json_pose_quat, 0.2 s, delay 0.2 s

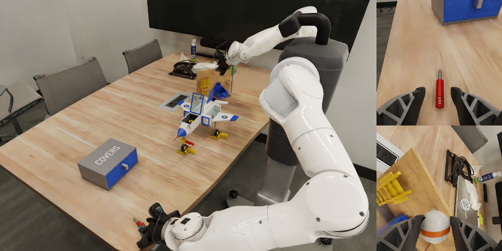R 468 -419 234, 67 -48 -57, 11 -70 71, 33. L 287 488 48, 80 -19 -58, -23 -97 0, 31. Camera -65 823 744, 42 -71 -56, -86 -51 0
{"right": {"position": [0.468, -0.419, 0.234], "rotation": [0.341, 0.868, 0.185, 0.311], "gripper": 0.033}, "left": {"position": [0.287, 0.488, 0.048], "rotation": [0.054, 0.881, -0.104, 0.458], "gripper": 0.031}}

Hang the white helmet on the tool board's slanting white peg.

{"right": {"position": [0.469, -0.431, 0.225], "rotation": [0.356, 0.862, 0.180, 0.314], "gripper": 0.000}, "left": {"position": [0.288, 0.488, 0.048]}}
